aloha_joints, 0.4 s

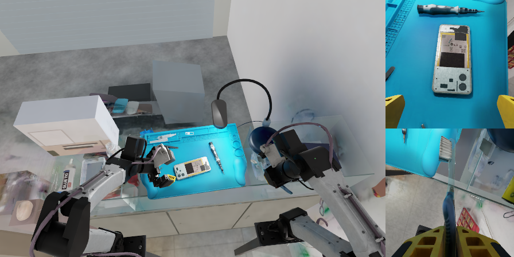R joints 14 55 56 -78 -2 -6, 159 -262 162, 21 10 -97, 35 -94 -2, 10. L joints -21 85 42 -17 38 43, 267 100 83, 17 -72 -68, -97 -25 3, 94. Camera -88 20 909, 53 -3 -84, -10 -99 -2
[-0.361, 1.475, 0.738, -0.289, 0.668, 0.750, 1.00, 0.248, 0.958, 0.971, -1.363, -0.041, -0.101, 0.10]

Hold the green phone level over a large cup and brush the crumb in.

[-0.371, 1.485, 0.739, -0.282, 0.700, 0.772, 1.00, 0.217, 0.911, 0.984, -1.378, -0.036, -0.125, 0.00]
